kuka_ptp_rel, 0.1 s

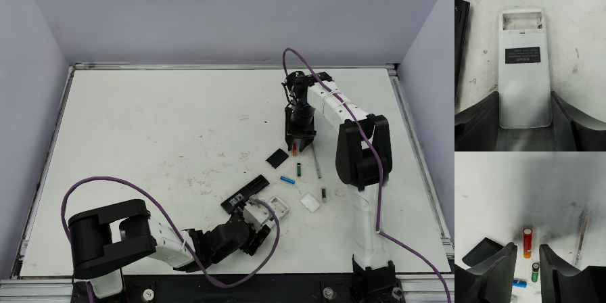R joints 14 135 113 -65 1 19, 422 -185 20, 6 0 -100, -8 -100 -1, 23. L joints -73 100 30 40 -21 -12, 170 -53 19, 58 -67 -47, -75 -66 0, 54. Camera -153 26 947, 51 0 -86, -1 -100 0

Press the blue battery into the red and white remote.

R: PTP_REL {A1 0.17, A2 -0.44, A3 1.19, A4 -1.77, A5 -0.06, A6 -0.67}
R: GRIP(24.2)
L: GRIP(20.4)
